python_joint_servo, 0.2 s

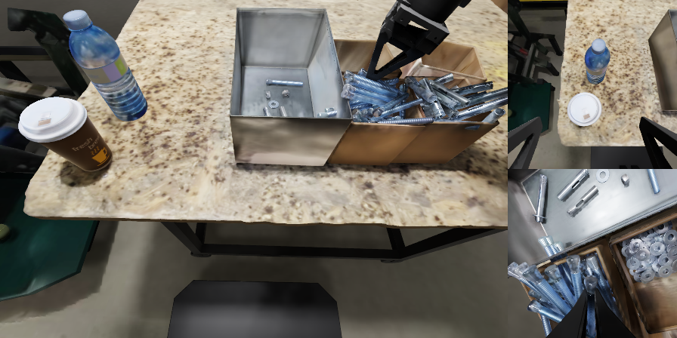R joints -106 44 112 -95 -109 20 70, 543 -167 132, -9 28 -96, 89 -41 -20, 7. L joints 114 -74 -83 147 83 73 -86, 421 302 273, 65 0 -76, 1 -100 0, 99. Torso joints 100. Base. Camera 219 24 358, 52 -1 -85, 2 -100 2
right.servo_j([-1.852, 0.775, 1.954, -1.652, -1.905, 0.345, 1.214])
right.gripper.move(0.007)
left.servo_j([1.993, -1.299, -1.455, 2.567, 1.453, 1.269, -1.505])
left.gripper.move(0.099)
torso.move(0.100)
base.move(0.000, 0.000, 0.000)

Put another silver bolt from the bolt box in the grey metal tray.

right.servo_j([-1.875, 0.745, 1.958, -1.627, -1.942, 0.372, 1.276])
right.gripper.move(0.000)
base.move(0.000, 0.000, 0.001)
